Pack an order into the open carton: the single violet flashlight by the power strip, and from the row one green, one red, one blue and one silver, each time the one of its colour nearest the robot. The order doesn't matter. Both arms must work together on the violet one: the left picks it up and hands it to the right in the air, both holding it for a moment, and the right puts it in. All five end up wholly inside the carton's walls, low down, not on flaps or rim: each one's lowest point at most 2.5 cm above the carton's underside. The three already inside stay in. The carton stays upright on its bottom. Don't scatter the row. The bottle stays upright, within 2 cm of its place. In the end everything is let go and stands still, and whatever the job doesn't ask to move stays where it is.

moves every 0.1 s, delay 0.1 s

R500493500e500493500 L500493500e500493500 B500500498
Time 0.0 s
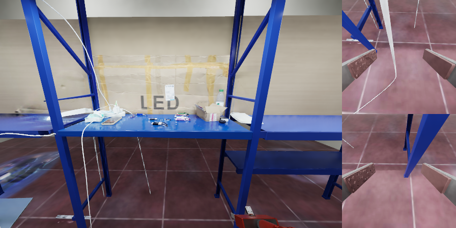C513 R602683382500569572600500500094e606641260 L399697367499568573600499503094e397643243 E500513

R501485500e501486500 L500485501e501486501
R501481500e501482500 L500481501e501482501
R500481500e500482500 L500482501e501482501
R500481500e500482500 L500482501e501482501
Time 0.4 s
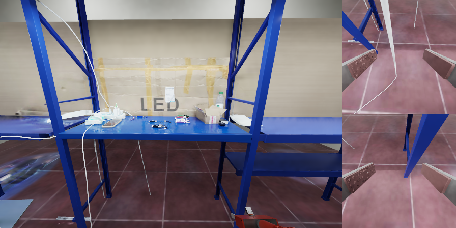C514 R602682382500570572600500500094e607639260 L400695365498568573600500503094e398642241 E500513

R500481500e500482500 L499482501e501483500
R500481501e501482500 L499482501e500483500
R501481500e501482500 L500482500e500482500
R501481500e500482500 L500481500e501482500
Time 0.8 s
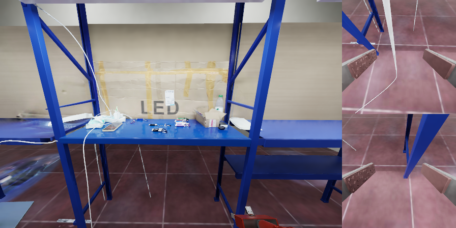C513 R601681382500569572600500500094e605639260 L399695366498568573600500502094e396642242 E500513

R500481500e500482500 L500481501e501482501
R500481500e501482500 L500482501e501482501
R501481500e501482500 L500482501e501482501
R501481500e500482500 L500482501e501482501
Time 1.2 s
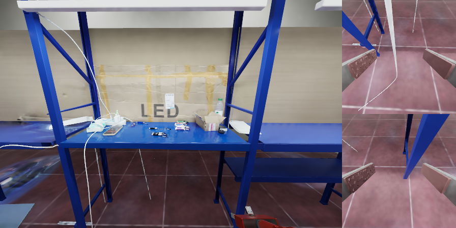C514 R602683381500569572600500500094e606641259 L399697366499568573600500502094e397644241 E500513

R500481500e500482500 L500482501e500482500
R500481500e500482500 L500482500e500483500
R500481500e501482500 L500481500e501483500
R500481501e501482500 L500481501e501482501
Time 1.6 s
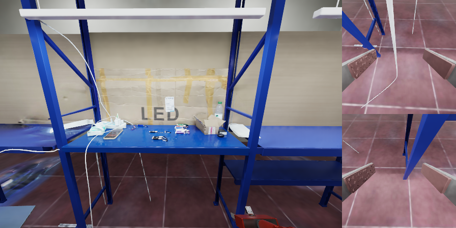C514 R603681382500569572600500500094e607639260 L400694366498568573600500503094e398641242 E500513

R501481501e500482500 L500482501e501482501
R501481500e500482500 L500482501e501482501
R500481500e501482500 L500482501e500482500
R500481500e501482500 L500482501e500482500
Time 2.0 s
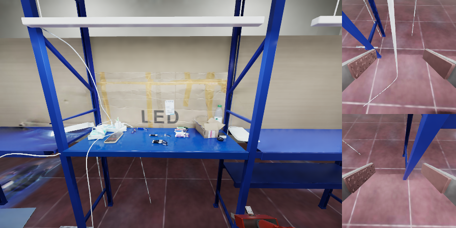C513 R602681380499569572600500501094e607639257 L399694362498568573600500503094e398642238 E500513

R500481500e500482500 L500482500e501483500
R501482500e500482500 L500481500e501483500
R501482500e500482500 L500482501e501482500
R500481500e501482500 L499482501e501482501
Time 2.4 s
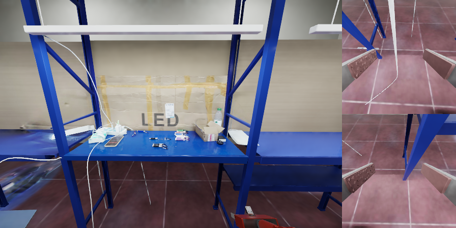C514 R603685383500569572600500500094e607643260 L400698366498568573600500503094e398645242 E500513

R500481500e501482500 L500482501e501482500
R501481500e500482500 L500482500e500482500
R501481500e500482500 L500481500e500482500
R500481500e500482500 L500481501e501482501
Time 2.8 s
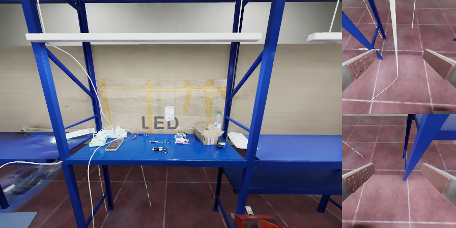C514 R600683384500569572600500500094e604641262 L397696368498568573600500503094e395643244 E500513

R500481500e501482500 L500482501e501483501
R500481500e501482500 L500482501e501483500
R500481500e500482500 L500482501e501482501
R501481500e500482500 L500482501e500482500
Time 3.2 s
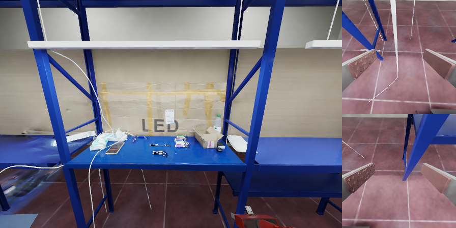C514 R606686383500569572600500500094e610644261 L404699368499568573600500502094e401646244 E500513

R501482500e501483500 L499482500e500483500
R500489500e501490500 L499489500e501490500
R500495501e500496500 L500496501e501497501
Re500499500 Le501499501
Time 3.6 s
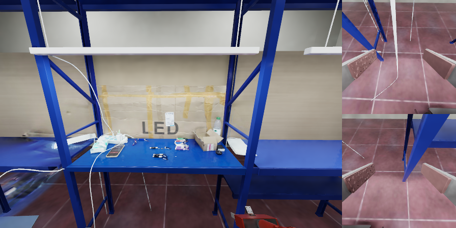C514 R600682381500569572600500499094e604640258 L398695366499568573600500501094e394643242 E500516

Re500499500 Le501500501
Re500500500 Le501500500
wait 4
E500623
E500623
E500580
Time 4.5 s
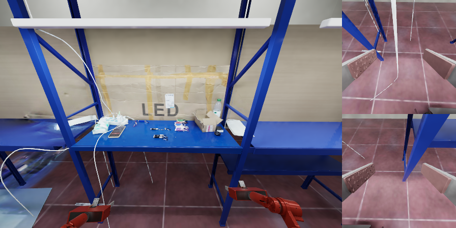C522 R600681381500569572600500499094e603639258 L398694366499568573600500502094e394641242 E500524

E500522
hold
hold
R503499499e502500499
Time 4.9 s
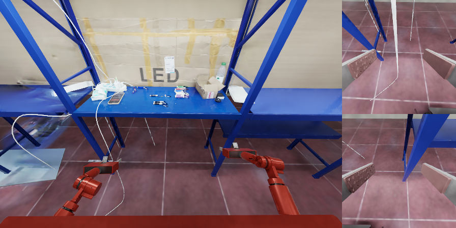C538 R602677375501569572600500499094e605636252 L399691361499568573600499502094e396638237 E500538

R512497499501502501500e509499496
R525492498503504502500e518498493
R537487496504505503500e527497489
R546482494505506504500e535494486
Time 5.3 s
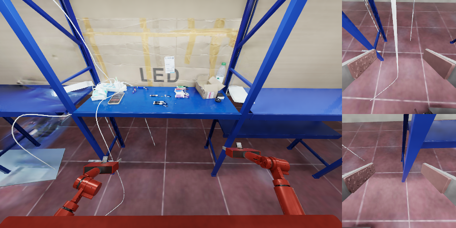C538 R611674374502567575600504495094e613634249 L399691361499568573600499502094e396638237 E500538

R553476493506507504500e541490483
R558468491507508505500e546486480
R559459489508507505500e551480477
R558452487509506505500e554474475
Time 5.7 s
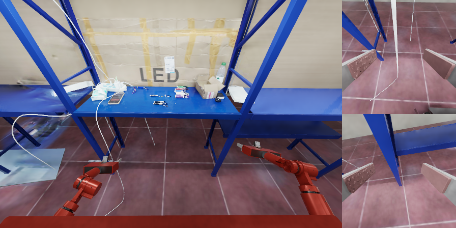C538 R631663371505560580598511486094e628630243 L399691361499568573600499502094e396638237 E500538

R553444486509505506500e555466473
R546438485509503506500e554459473
R536432485509502506500e551452474
R524430484508500507500e548445475
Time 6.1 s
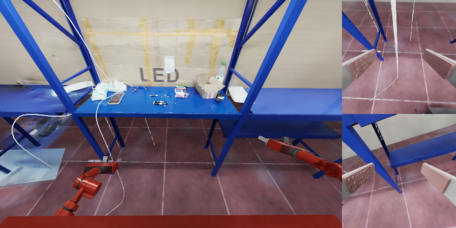C538 R652639365505549587595523481094e651615232 L399691361499568573600499502094e396638237 E500538

R512429485506498507500e544438478
R500431486504496507500e538433482
R489435486502495508500e531430485
R479441487500495509500e524429489
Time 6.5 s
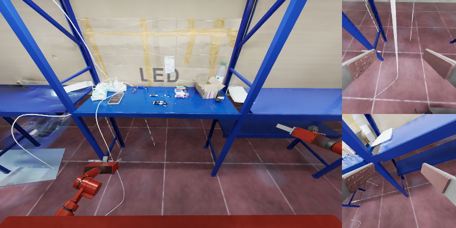C538 R655609359496541591592536487094e668589223 L399691361499568573600499502094e396638237 E500538

R471448488499494508500e517429494
R465456488497494508500e510430497
R461465488495494508500e505433502
R461472489494495507500e500439505
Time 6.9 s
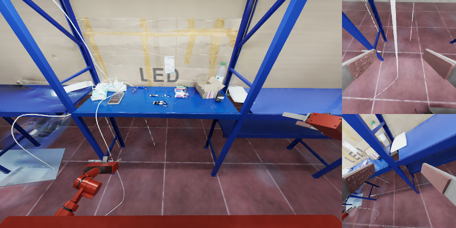C538 R642588354483542589587549494094e675560221 L399691361499568573600499502094e396638237 E500538

R462480490493496507500e496445507
R464485491493496506500e494452508
R469490492493497505500e492460508
R475494493494499504500e493468507
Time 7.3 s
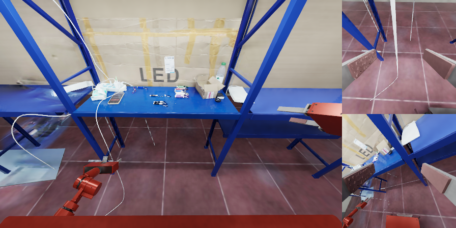C538 R626580350473548583582557494094e673539223 L399691361499568573600499502094e396638237 E500538

R482496494496499503500e494478505
R490498497e496487503
R496499499e498495501
hold
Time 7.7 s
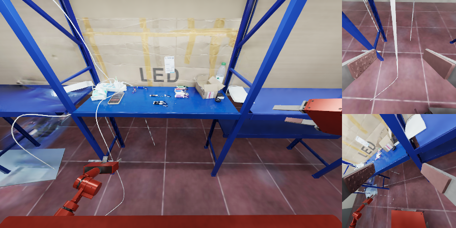C538 R620578348470551581580559492094e671530225 L399691361499568573600499502094e396638237 E500538

hold
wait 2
R495500502499499498500 L503491500498499500500
R489500503498498496500 L507483501496499500500
R477500505496497491500 L515464505493498499500
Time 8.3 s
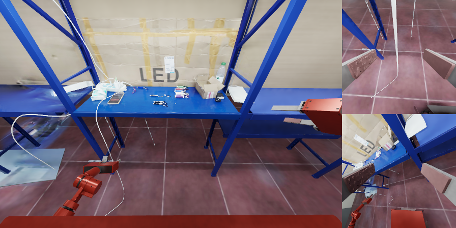C538 R618578348470552580581558492094e669526228 L400689360498570571600500503094e397638239 E500538

R468501507495495487500 L520450505490496499500
R463502508495494485500 L524441507489496498500
R461502508495494486500 L524440506487495498500
R460502508495494487500 L525438507488495499500
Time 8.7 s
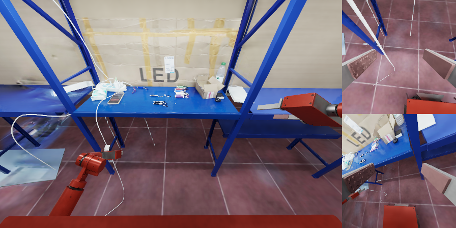C538 R605578352475562574590542494094e656505241 L408669362496581559600499509094e404635256 E500538

R461503507495495489500 L525437507489496499500
R461504506496495489500 L525438506490497499500e514461564
R460504505496496490500 L526438506491497499500e511456560
R460504505497496491500 L526439504493497500500
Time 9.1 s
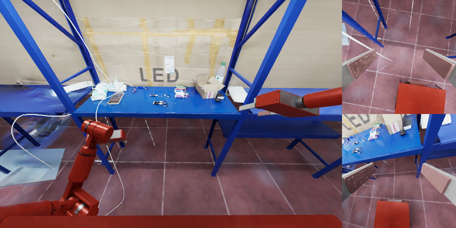C538 R586579355482571568597525499094e634490256 L419641364493591542599500516094e415619286 E500538

R460505505497496491500 L529438503495498500500
R460505504497497492500 L530439501e516453535
R460505504497497492500 L531440500499499500500e512453530
R461505504497497492500 L531442498502500501500
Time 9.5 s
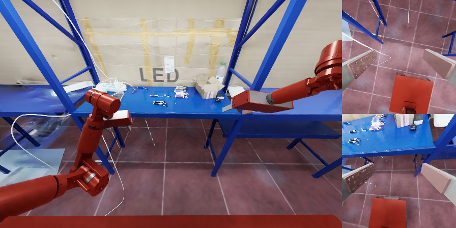C538 R571581357487575564599515502094e618485265 L431619364493593537598500519094e423602300 E500538

R460505504497497492500 L533442497504501501500
R461505504497497493500 L532445496505501500500
R463505503497497493500 L531446496505502501500e511458513
R474504502498497495500 L522461497504501501500e501467511
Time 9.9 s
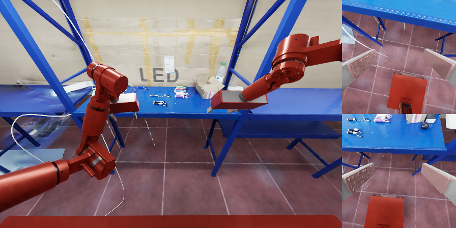C538 R552583359494579560600503506094e601486273 L446592363492590543598500518094e431584307 E500538

R483503501498498497500 L513476499503501501500
R493501500 L506489499
R498500499 L502496500
hold
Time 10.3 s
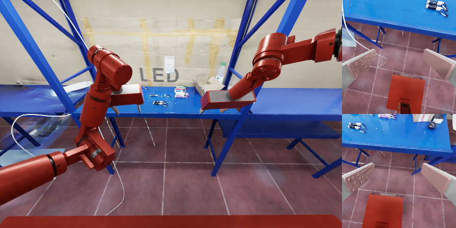C538 R548583360494581559600501508094e595487276 L449586362492589545599500517094e432577310 E500538

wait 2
B504502499
B509504498
B513506498
B516508498
B517509498
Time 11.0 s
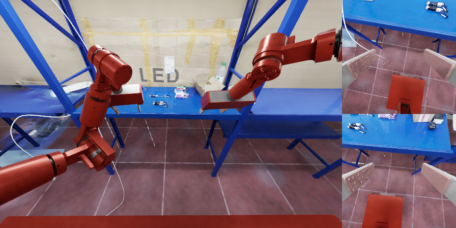C538 R548583360495581559600501508094e595487276 L449586363492589545599500517094e432577310 E500538

B517509498
B517509498
B517508498
B517508498
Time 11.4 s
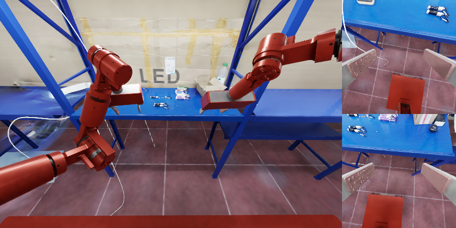C538 R548582366494581559600501509094e596486282 L449585369492589545598500517094e432576316 E500538

B517508498
B517508498
B517509498
B517509497
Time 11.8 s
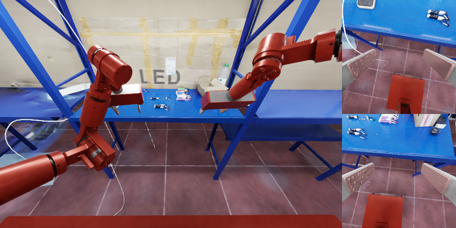C538 R547585364494581559600501508094e595488280 L449587367492589545599500517094e432578314 E500538

B516509497
B516508498
B516508498
B517508498
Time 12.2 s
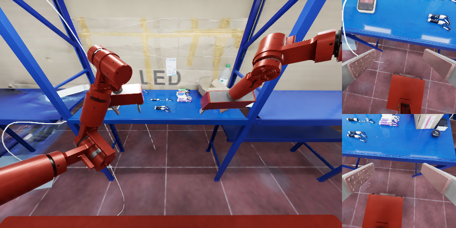C538 R547585362495581559600501508094e594489278 L448588365492589545599500517094e431579313 E500538

B517508498
B517509498
B517509498
B517509497
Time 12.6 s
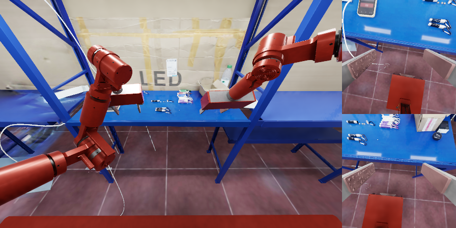C538 R547584362494581559600501509094e595488278 L449587364492589545598500518094e432577311 E500538

B517508497
B517508498
B517508498
B517509498
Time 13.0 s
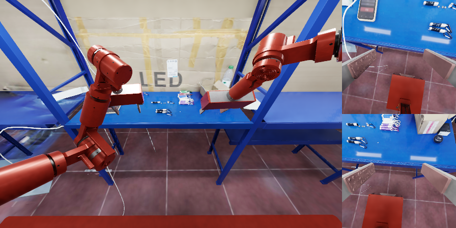C537 R547584364494581559600501509094e596488281 L449587366491589545598500518094e432578313 E500538

B517509498
B517509498
B516508498
B516508497
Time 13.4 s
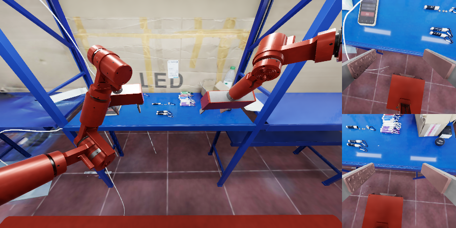C538 R548582363494581559600501509094e596486279 L449585365491589545598500518094e433576312 E500538

B516508497
B517508497
B517509498
B517509498
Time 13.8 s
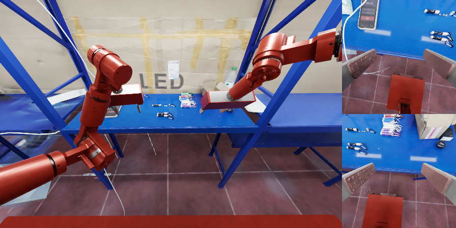C538 R545586364494581559600501509094e593489280 L447588367492589545598500517094e430579314 E500538

B517509498
B517508498
B517508498
B517508498
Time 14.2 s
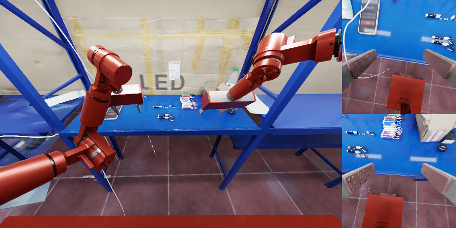C538 R548582362494581559600501509094e596486279 L449585364491589545598500518094e433576311 E500538

B517509498
B517509498
B517509498
B516508498
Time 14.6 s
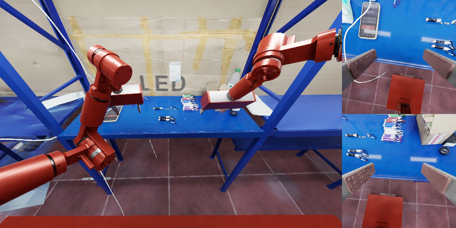C539 R550584362494581559600501508094e598488278 L451587364492589545599500517094e435578311 E500538

B516508497
B516508497
B517508498
B517509498
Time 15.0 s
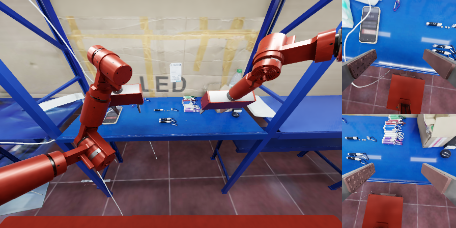C538 R547587357494581559600501509094e595491274 L448590360492589545598500518094e432581307 E500538

B517509498
B517509498
B517508498
B517508498
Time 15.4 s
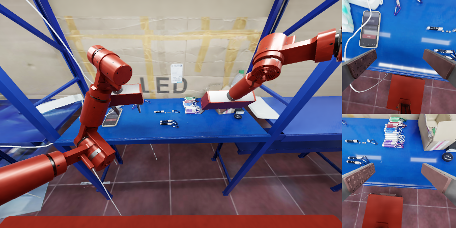C538 R547583362495581559600501508094e595487278 L449586365492589545599500517094e432577312 E500538

B517508497
B517509497
B517509498
B516509498
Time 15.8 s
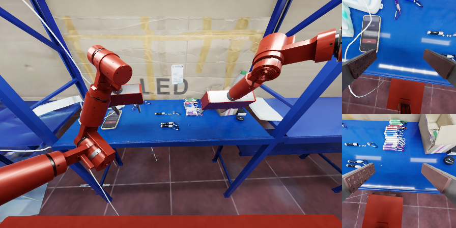C538 R549584362494581559600501509094e598488279 L451587364491589545598500518094e434578311 E500538

B516508498
B516508497
B517508497
B517508498
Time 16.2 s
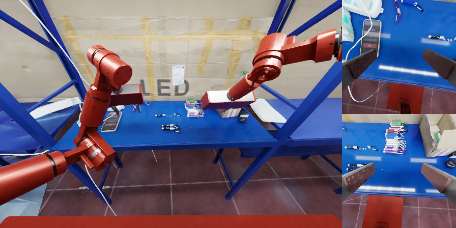C538 R548583362494581559600501508094e595486279 L449585365492589545599500517094e432576312 E500538

B517509498
B517509498
B517509498
B517508497
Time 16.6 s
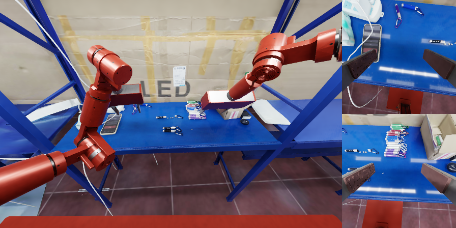C538 R549589360495581559600501508094e596492275 L450591363492589545599500517094e433582310 E500538

B517508497
B517508498
B516509498
B516509498
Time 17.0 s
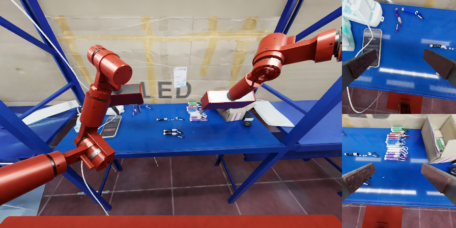C538 R550586363494581559600501510094e599490280 L452589365491589545598500518094e436580312 E500538

B516509498
B517508498
B517508498
B517508498
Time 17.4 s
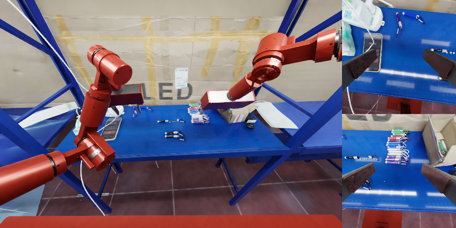C539 R544588361494581559600501509094e592492277 L445591363492589545598500517094e429582310 E500538

B517508497
B517509497
B517509497
B517509498
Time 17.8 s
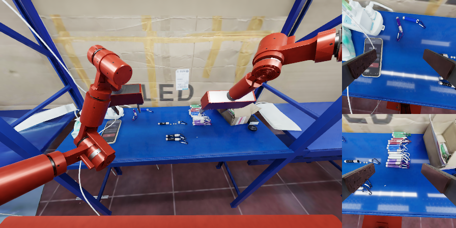C538 R549581360494581559600501509094e597485277 L451584363492589545598500518094e434575310 E500538

B517509498
B517508498
B516508498
B516508498
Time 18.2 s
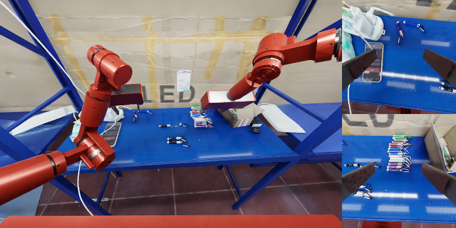C538 R547584363494581559600501509094e596488280 L449587365491589545598500518094e432578312 E500538

B516508498
B517509497
B517509498
B517509498
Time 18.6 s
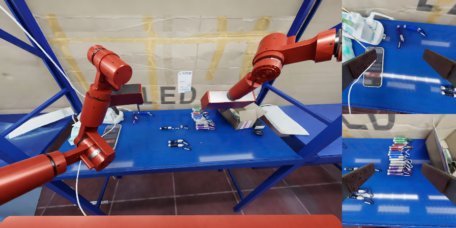C538 R545589360495581559600501507094e592492276 L447591364492589545599500516094e430582311 E500538

B517509498
B517508497
B517508497
B517508498
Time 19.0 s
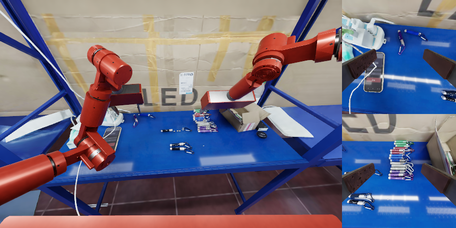C538 R549582363494581559600501509094e598486280 L451585365491589545598500518094e434576312 E500538

B517508498
B516509498
B516509497
B516509498
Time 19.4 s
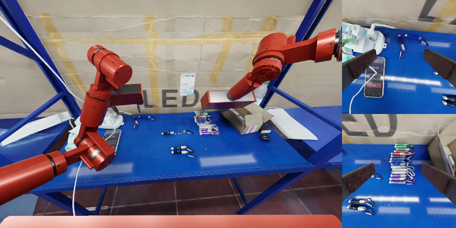C539 R548586360495581559600501508094e594489276 L449588364492589545599500516094e432579311 E500538

B512506498
B508504499
hold
hold
